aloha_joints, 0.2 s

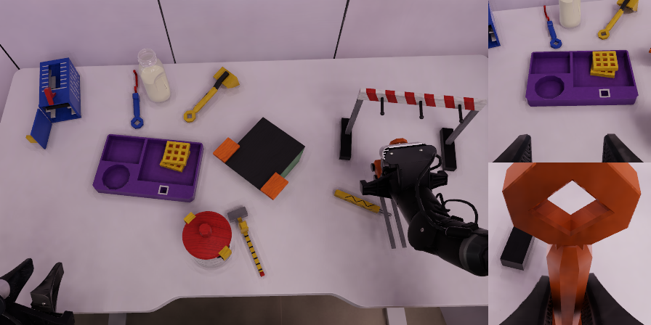R joints 16 86 -23 35 -25 -30, 341 -251 126, 81 2 -59, 6 -100 6, 14. L joints -4 7 -35 -2 63 4, 116 294 284, 85 -10 -52, -14 -99 -4, 35. Camera -6 7 850, 44 2 -90, -1 -100 -3
[-0.062, 0.119, -0.611, -0.032, 1.096, 0.062, 0.35, 0.283, 1.506, -0.405, 0.610, -0.439, -0.522, 0.14]

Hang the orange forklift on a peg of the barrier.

[-0.028, 0.039, -0.561, 0.041, 1.086, -0.048, 0.36, 0.200, 1.602, -0.396, 0.512, -0.540, -0.358, 0.00]
